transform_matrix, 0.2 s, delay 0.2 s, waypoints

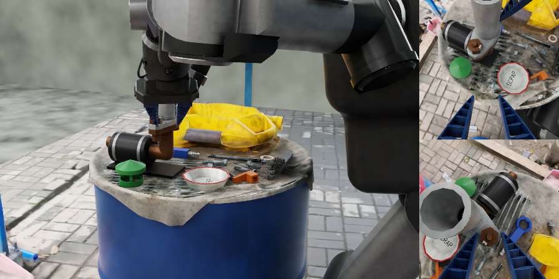R 476 -46 151, 32 34 -88, 73 -68 0, 37. L 393 133 169, 33 -48 -82, -83 -56 0, 38. Camera -121 973 430, 42 -86 -29, -90 -44 0
right matrix: 0.599 0.734 0.320 0.476 0.648 -0.679 0.345 -0.046 0.471 0.001 -0.882 0.151; gripper: 0.037
left matrix: 0.459 -0.827 0.325 0.393 -0.676 -0.563 -0.476 0.133 0.577 -0.001 -0.817 0.169; gripper: 0.038

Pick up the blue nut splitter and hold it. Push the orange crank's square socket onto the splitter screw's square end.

right matrix: 0.599 0.733 0.323 0.475 0.646 -0.680 0.346 -0.047 0.473 0.001 -0.881 0.162; gripper: 0.038
left matrix: 0.467 -0.818 0.335 0.384 -0.671 -0.575 -0.469 0.122 0.576 -0.006 -0.817 0.160
